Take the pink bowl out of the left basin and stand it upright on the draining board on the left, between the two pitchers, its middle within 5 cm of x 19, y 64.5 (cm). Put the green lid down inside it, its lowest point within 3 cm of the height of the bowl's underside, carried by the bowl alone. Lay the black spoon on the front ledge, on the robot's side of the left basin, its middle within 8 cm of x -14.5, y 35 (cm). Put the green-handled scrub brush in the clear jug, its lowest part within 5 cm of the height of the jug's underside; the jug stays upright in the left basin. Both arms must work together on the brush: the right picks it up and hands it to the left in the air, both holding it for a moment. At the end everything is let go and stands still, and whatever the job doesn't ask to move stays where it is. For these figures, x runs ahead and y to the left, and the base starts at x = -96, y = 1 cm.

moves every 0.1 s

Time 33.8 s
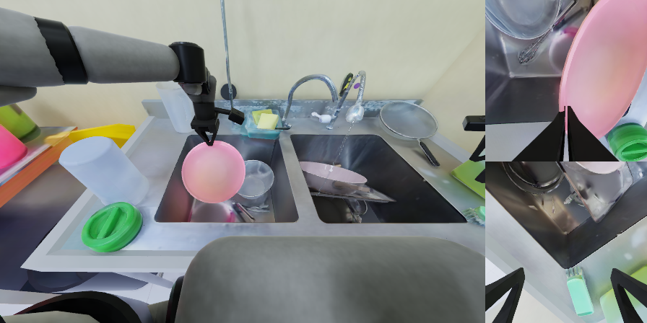C546 R647575312492599508564500576089e607498233 L469578345498600492496492400002e427502276

L492476511501520505499e500493495
L484485514501519506499
L479490515502519507499
L478492517503519508499
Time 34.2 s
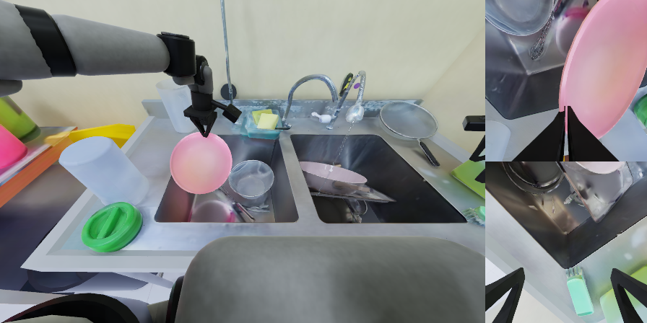C546 R647575312492599508564500576089e607498233 L464574350489599497469494405002e427501274

L478493517503518508499
L478493517503518507499
L478493517503519507499
L477495517504519508499
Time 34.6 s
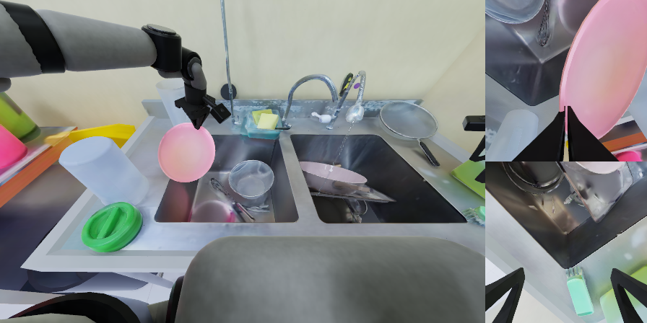C546 R647575312492599508564500576089e607498233 L457571357480598507445494416002e426501274

L477496518504519508499e501498500
L479495519504519507499e502498501
L478494520504518507499
L482494518504519507499
